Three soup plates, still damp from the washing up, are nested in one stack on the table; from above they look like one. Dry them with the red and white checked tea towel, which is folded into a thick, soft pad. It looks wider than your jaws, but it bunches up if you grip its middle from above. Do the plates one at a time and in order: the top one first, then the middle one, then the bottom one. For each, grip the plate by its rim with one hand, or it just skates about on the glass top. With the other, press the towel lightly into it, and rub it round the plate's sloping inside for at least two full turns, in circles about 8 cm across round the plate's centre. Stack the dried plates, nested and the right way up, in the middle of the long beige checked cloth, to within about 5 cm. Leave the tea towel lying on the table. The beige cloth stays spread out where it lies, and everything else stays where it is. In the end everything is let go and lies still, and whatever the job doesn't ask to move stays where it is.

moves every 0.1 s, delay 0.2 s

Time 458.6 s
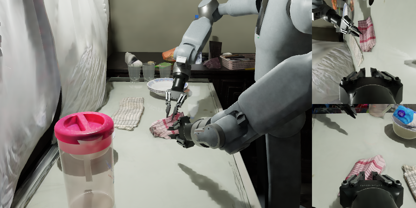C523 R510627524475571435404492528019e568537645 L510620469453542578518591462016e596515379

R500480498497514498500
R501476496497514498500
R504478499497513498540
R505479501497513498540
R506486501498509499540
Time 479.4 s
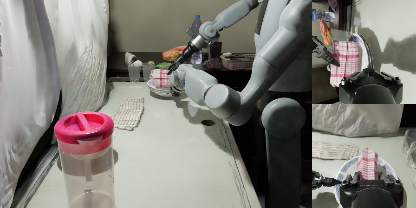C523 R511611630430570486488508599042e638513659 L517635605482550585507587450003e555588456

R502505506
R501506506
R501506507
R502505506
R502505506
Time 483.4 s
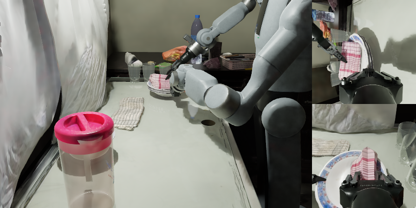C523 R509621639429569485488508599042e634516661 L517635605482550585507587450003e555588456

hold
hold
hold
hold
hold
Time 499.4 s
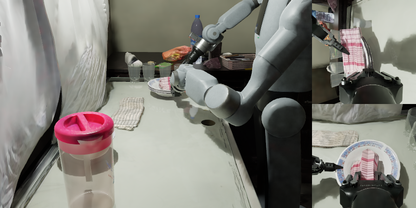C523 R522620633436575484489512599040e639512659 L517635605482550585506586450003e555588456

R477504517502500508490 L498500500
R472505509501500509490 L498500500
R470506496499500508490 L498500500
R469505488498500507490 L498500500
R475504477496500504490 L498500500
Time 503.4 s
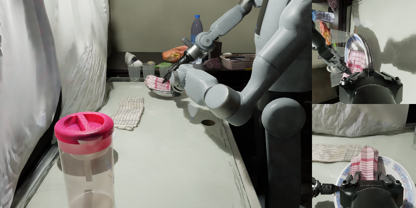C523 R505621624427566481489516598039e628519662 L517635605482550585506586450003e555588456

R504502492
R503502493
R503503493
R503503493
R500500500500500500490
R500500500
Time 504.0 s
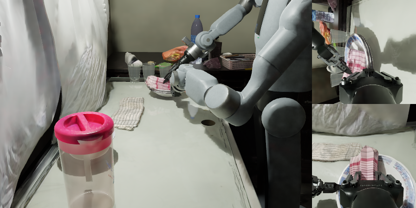C523 R506621623428567481489516598039e628519662 L517635605482550585506586450003e555588456

hold
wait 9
R505485503501500500504
R511471506
R513456510502500501500
R513447512503500501500
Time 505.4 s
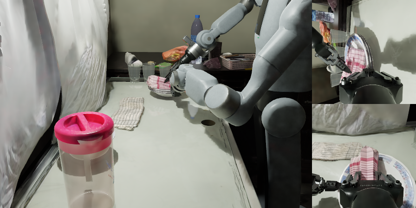C523 R510617623430569482490515598039e633515660 L517635605482550585506586450003e555588456

R520450517503500502500
R526457521504500502500
R529473524504501501500
R526482522503500502500e521466481
R525490520e515469483
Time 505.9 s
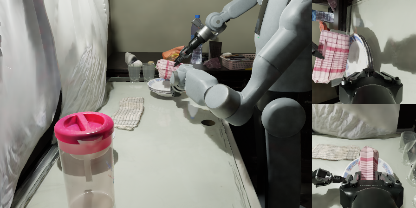C523 R522597632430570485489510599039e649500654 L517635605482550585506586450003e555588456

R515494514
R512494511
R513493511502500501500
R513494513
R509494509
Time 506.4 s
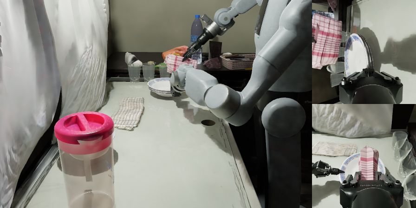C523 R532595638429570486489508599039e656490648 L517635605482550585506586450003e555588456

R507495508
R503496507
R503496506
R503495506501500500500
R503496506
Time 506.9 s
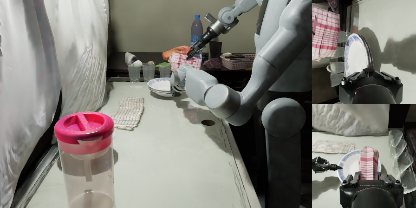C523 R536594641429570486489508599039e658486645 L517635605482550585506586450003e555588456

R502495506
R502495506
R503496506502500501500
R501496505
R499496503
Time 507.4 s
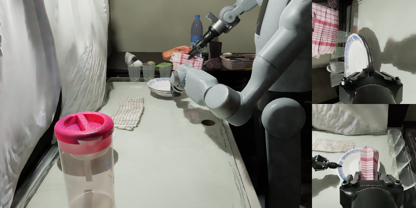C523 R539594643430570487489507599039e659485643 L517635605482550585506586450003e555588456

R498496502
R498496502
R497496501
R498497501
R498498501
hold
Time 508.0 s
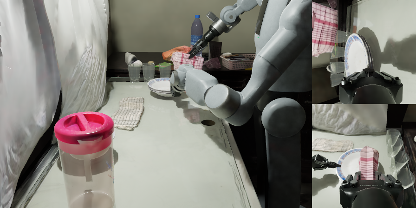C523 R539593643430570488489507599039e660484643 L517635605482550585506586450003e555587455

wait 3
L496486496
L493472492
L481462479
L473456472503498501498
L470468471503497502498
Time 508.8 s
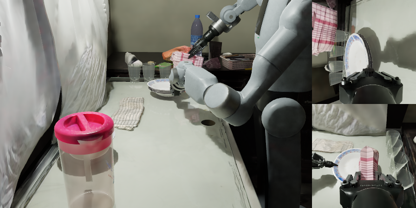C523 R539593643430570488489506599039e660484643 L515630599483553583508585448003e554586451

L478480477504498502498
L480487477503497501498
L485488485503498500498
L485487486503499500498
L481487481503498501498
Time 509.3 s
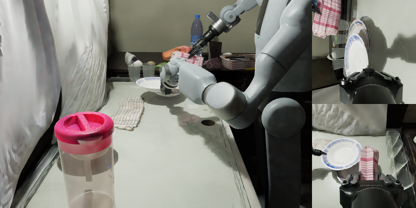C523 R539593643430570488489506599039e660484643 L503625583478553582509585448003e554581439

L474488475503496501498
L484487487503498501498
L485488486503499501498
L482487481503498501498
L474488474503496501498
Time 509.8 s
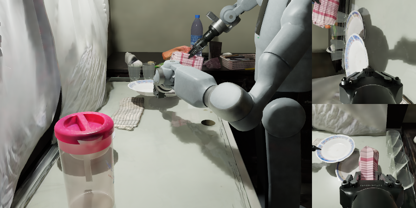C523 R539593643430570488489506599039e660484643 L496625572476552582511585449003e555579431

L483488486503498501498
L483492485503498501498
L481494480503498501498e507500491
L474497473502497501498e508500490
L482495485502498500498
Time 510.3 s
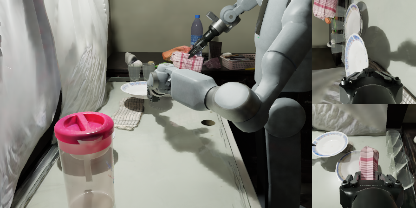C523 R539593643430570488489506599039e660484643 L487626559472552581512585449003e557576425

L485498489503498501498
L487500491503498501498
L485503488502497500498
L488499493502498501498
L489497495
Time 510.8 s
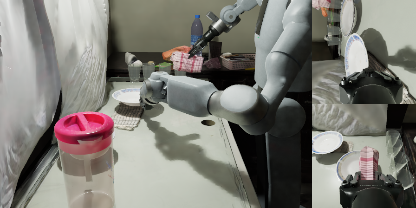C523 R539593643430570488489506599039e660484643 L481630550470552580515585450003e559576421

L493494499
L493494500503499501498
L493494501503499501498
L493495500
L493494501
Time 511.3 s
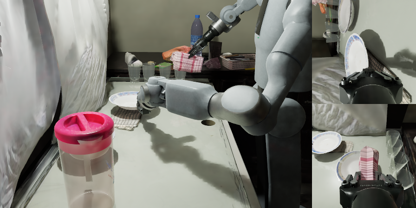C523 R539593643430570488489506599039e660484643 L479633547469552579515585450003e560576420

L494494501503500501498
L494494500
L494494501
L495492503
L496491504
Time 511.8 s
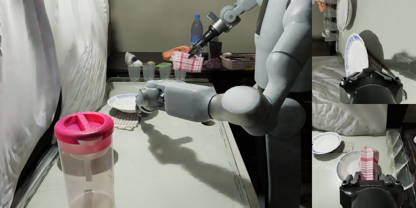C523 R539593643430570488489506599039e660484643 L477635545469552579515585450003e560576420

L497490505
L497490505
L496490505
L496490505
L497492504
L499494503
L499496502
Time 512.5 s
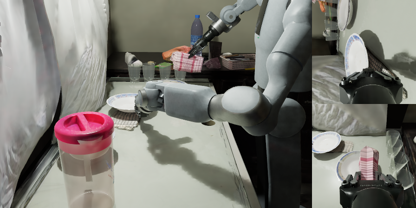C523 R539593643430570488489506599039e660484643 L477634545468551580515586451003e560576420

L500497502
L500498501
hold
hold
hold
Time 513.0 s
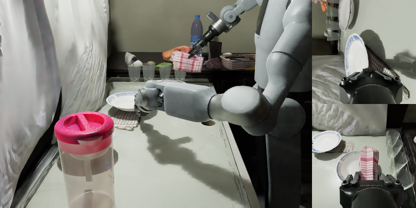C523 R539593643430570488489506599039e660484643 L476633546468550580515586452003e560576420

hold
L499505500500499499498
L498511500501499497498
L499515499
L499517497
L500510499499500500514
L501504500499500500507
L501500498499500500511
L502498496499500500506
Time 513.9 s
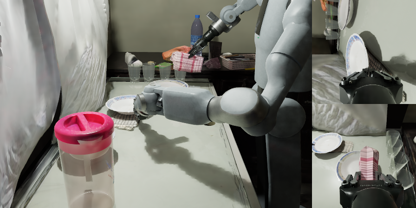C523 R539593643430570488489506599038e660484643 L476637546468550581517587453011e561577421

L504493486
L507489477
L513482481500501500500
L519476491
L523480509499503500500
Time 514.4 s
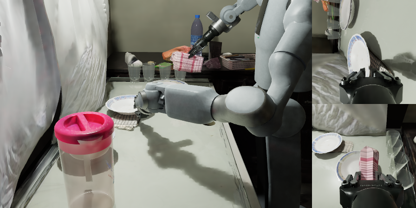C523 R539593643430570488489506599038e660484643 L478631540468550581517587453016e562575417

L524488521499503500500
L526491527500503500500e502511510
L526497527500503500500e503513512
L526502527500503500500
L527505526499503500500
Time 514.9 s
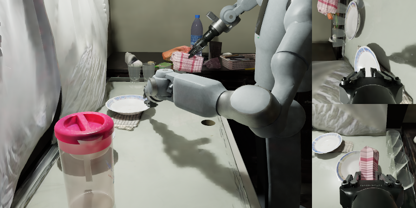C523 R539593643430570488489506599038e660484643 L489623549471549582514587453016e564575416

L518505516
L518504516
L520505520499502500500
L530505528499504500500
L517505515
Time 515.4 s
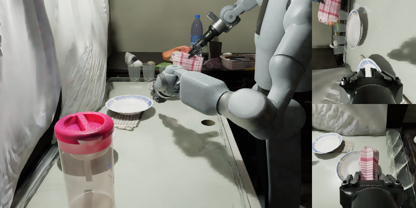C523 R539593643430570488489506599038e660484643 L499623561474549583512587452016e564580421

L519505516499502499500
L521506520
L529504528500503500500e505515519
L518504516e505510512
L516505515
